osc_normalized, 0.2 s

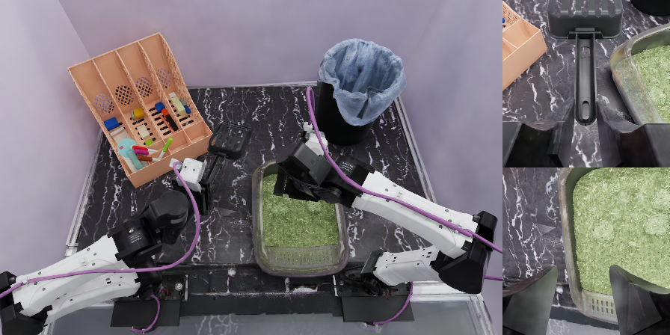R 197 -77 218, 59 20 -78, -6 -95 -30, 61. L 210 132 219, 89 -36 -27, -37 -93 2, 21. Camera -182 6 952, 51 1 -86, -1 -100 -2

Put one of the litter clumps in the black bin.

[0.018, -0.002, -0.145, -0.022, -0.117, 0.151, -0.46, 0.022, 0.029, 0.011, 0.001, -0.007, 0.028, 1.00]
